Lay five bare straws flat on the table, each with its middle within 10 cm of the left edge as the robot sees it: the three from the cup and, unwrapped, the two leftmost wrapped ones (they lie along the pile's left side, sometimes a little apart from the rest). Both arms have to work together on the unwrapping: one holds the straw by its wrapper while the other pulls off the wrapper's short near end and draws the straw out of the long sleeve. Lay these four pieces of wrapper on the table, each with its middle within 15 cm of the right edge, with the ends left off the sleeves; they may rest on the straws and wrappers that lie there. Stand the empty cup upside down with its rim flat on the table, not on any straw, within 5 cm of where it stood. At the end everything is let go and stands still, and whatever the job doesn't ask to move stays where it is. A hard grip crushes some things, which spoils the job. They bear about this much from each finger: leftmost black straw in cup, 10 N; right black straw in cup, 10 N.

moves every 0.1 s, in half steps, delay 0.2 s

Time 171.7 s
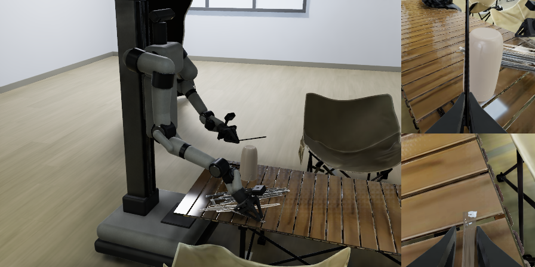C520 R558723607565571472448514416021e462653663 L548692731557526422420497440004e471627814

R504458505498496501500 L553526509511466506497
R504436516498492501500 L553520509507466508497
R503446514498494501500 L537514507504476505497
R499484535499488503500 L529516504504478505497
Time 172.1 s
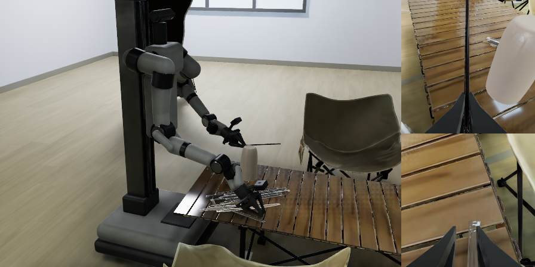C520 R560716608566570473451514414021e461654663 L557699733572535439436497423004e472632810

R499506563498478505500 L531524509507474508497e475544458
R500510571498476505500 L534520506507474506497e468548450
R502504561498476505500 L534518506505474507497
R504502561495474504500 L534524504505476509497
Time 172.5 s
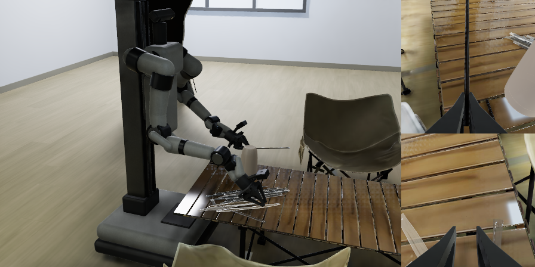C520 R562712619569570480462511408021e456655663 L564703733579541454451498413004e470640802

R505502562495476504500 L534522500505480509497e490542442
R503504563497476503500 L532530490506486510497e492544435
R505504567497474503500 L533538481506490515497
R505502562495476504500 L530542478507494517497
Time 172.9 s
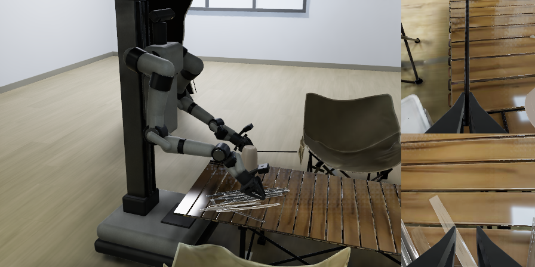C520 R564712631570571489477508403021e453655662 L570708734581548467462500408004e469647794

R507500562495476504500 L531530475502496512497e514528443
R509500563495474504500 L527532481504496511497e506528438
R511498560495474504500 L515536479501498513497
R512496558495476504500 L508530488501498508514
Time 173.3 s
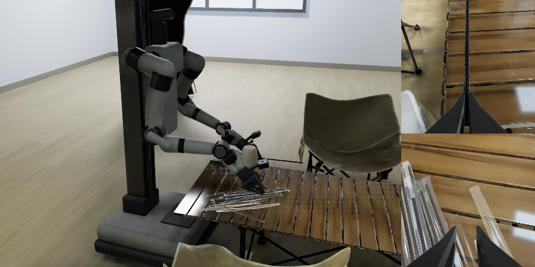C520 R565714646569572500494506400021e452654661 L576716730577557471465501407004e472652783

R508502559495476504500 L508514493501500502511e491512465
R506504560495476504500 L500514494498500501508e479514463
R508504559495476504500 L495512498
R510500558495474504500 L492510501
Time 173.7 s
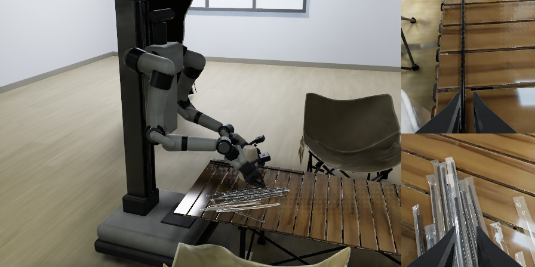C520 R567714662566574512514503401021e455653659 L578720727575560472464500407014e473655776

R512498558495476504500 L496506501
R512506547496480501500 L496494501e479506478
R508518538496484501500 L494486502e472508477
R504516522498490501500 L482460503499502503513
